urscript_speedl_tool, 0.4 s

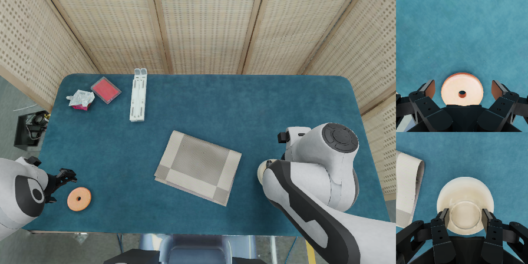R 273 724 152, -1 100 1, 100 1 -1, 48. L -496 798 97, 0 100 0, 65 0 76, 85. Camera 864, -1 93 38, 100 1 0

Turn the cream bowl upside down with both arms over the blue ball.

speedl(in_tool([0.001, 0.001, 0.025, 0.00, 0.00, 0.00]), a=5) # right
rq_move(229) # right
speedl(in_tool([0.000, -0.001, 0.000, 0.00, 0.00, 0.00]), a=5) # left
rq_move(1) # left
